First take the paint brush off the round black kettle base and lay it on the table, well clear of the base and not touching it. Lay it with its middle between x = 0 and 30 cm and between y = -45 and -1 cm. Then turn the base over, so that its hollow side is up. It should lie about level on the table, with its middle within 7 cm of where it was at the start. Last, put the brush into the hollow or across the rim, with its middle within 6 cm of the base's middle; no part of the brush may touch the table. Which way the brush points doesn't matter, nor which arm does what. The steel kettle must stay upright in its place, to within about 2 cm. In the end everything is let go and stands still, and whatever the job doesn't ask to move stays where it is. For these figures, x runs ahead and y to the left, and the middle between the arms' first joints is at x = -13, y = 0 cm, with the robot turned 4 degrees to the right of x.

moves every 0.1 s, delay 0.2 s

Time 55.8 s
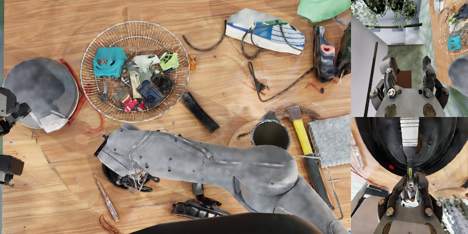C574 R483756280511599492557500582016e545666264 L422679312572500569500600500065e378638199

Re500494504
R502499503
R501500502
hold
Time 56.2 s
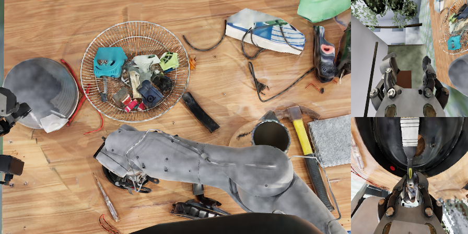C574 R483757279512599491557500582016e544665264 L422679312572500569500600500065e378638199

hold
hold
hold
R500499500500500500522
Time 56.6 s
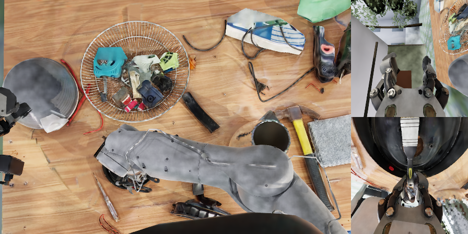C574 R483757280512599492557500582016e544665264 L422679312572500569500600500065e378638199

R500499500500500500522
R500499500500500501518
R500498500
R500485501e504487510
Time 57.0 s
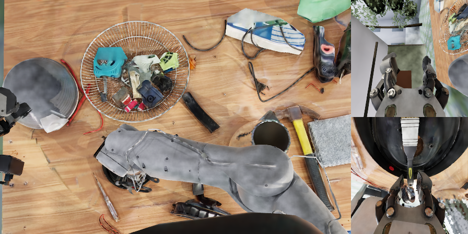C574 R483757280512599492557500582035e544664264 L422679312572500569500600500065e378638199

R498471501e505479515
R493457509
R488450512
R484452513
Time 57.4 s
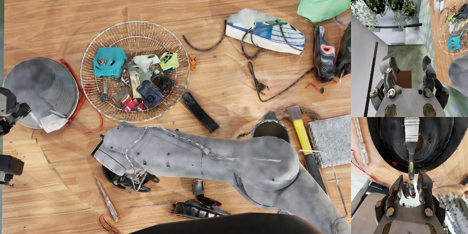C574 R482749280511599491557501582037e545659267 L422679312572500569500600500065e378638199

R484458511
R491477506e492480504
R496491504e495487503
R502499503
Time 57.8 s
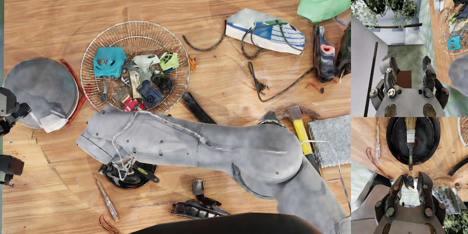C574 R477733283511599491557501582037e543651270 L422679312572500569500600500065e378638199

hold
hold
hold
hold
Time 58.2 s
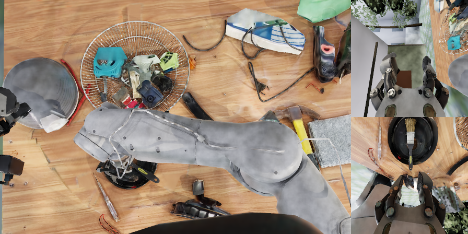C574 R477731284511599492557500582037e542648271 L422679312572500569500600500065e378638199

hold
hold
hold
hold
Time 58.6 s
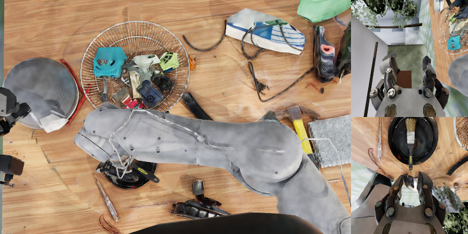C574 R477731284511599492557500582037e542648271 L422679312572500569500600500065e378638199

hold
hold
hold
hold
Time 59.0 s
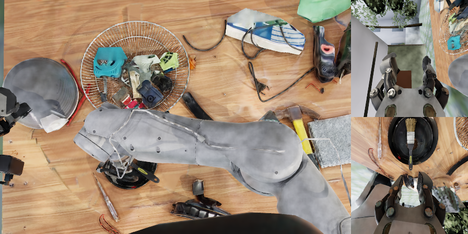C574 R477731284511599492557500582037e542648271 L422679312572500569500600500065e378638199

hold
hold
hold
hold
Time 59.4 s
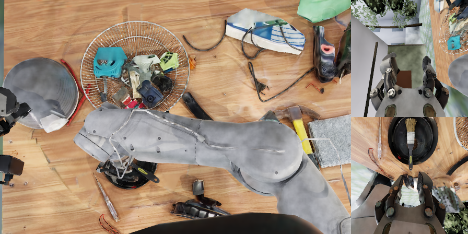C574 R477731284511599492557500582037e542648271 L422679312572500569500600500065e378638199

done
